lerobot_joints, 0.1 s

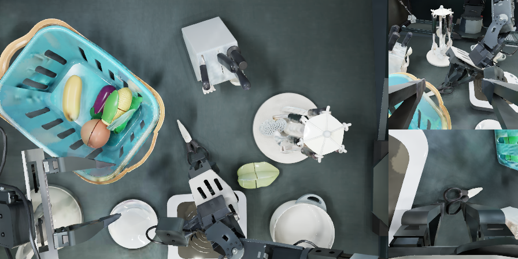R joints 9 21 22 -50 47 18, 50 -40 30, 50 26 -83, 73 39 56, 23. L joints 2 -25 62 -15 -19 9, 33 103 195, 10 -94 -34, -99 -13 7, 69. Camera 150 -1 738, -5 -3 -100, 0 -100 3
{"right_j1.pos": 8.9, "right_j2.pos": 21.4, "right_j3.pos": 22.1, "right_j4.pos": -50.1, "right_j5.pos": 46.6, "right_j6.pos": 17.8, "right_grip.pos": 34, "left_j1.pos": 2.4, "left_j2.pos": -24.8, "left_j3.pos": 62.5, "left_j4.pos": -14.5, "left_j5.pos": -19.0, "left_j6.pos": 8.6, "left_grip.pos": 100}

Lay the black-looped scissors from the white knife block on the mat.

{"right_j1.pos": 9.6, "right_j2.pos": 19.3, "right_j3.pos": 21.8, "right_j4.pos": -48.8, "right_j5.pos": 47.4, "right_j6.pos": 16.5, "right_grip.pos": 52, "left_j1.pos": 2.4, "left_j2.pos": -24.8, "left_j3.pos": 62.5, "left_j4.pos": -14.5, "left_j5.pos": -19.0, "left_j6.pos": 8.6, "left_grip.pos": 100}
